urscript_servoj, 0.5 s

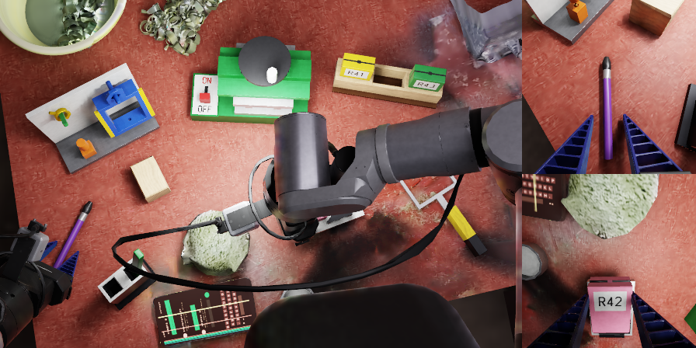R joints -89 -34 95 -97 98 -61 72, 309 -28 66, -5 10 -99, 97 24 -2, 54. L joints 20 52 -3 -100 83 33 141, 302 352 13, 58 -36 -73, -52 -85 0, 41. Camera 133 36 1120, 23 -3 -97, -12 -99 0
servoj([-1.5607, -0.5974, 1.6599, -1.6962, 1.7164, -1.0732, 1.2597]) # right
rq_move(122) # right
servoj([0.3462, 0.8997, -0.0449, -1.7466, 1.4416, 0.5757, 2.4620]) # left
rq_move(155) # left

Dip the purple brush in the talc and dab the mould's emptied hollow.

servoj([-1.3701, -0.9234, 1.5244, -1.8059, 1.5136, -0.8228, 0.9548]) # right
rq_move(223) # right
servoj([0.3341, 1.0386, -0.0374, -1.9147, 1.2027, 0.7022, 2.0531]) # left
rq_move(154) # left
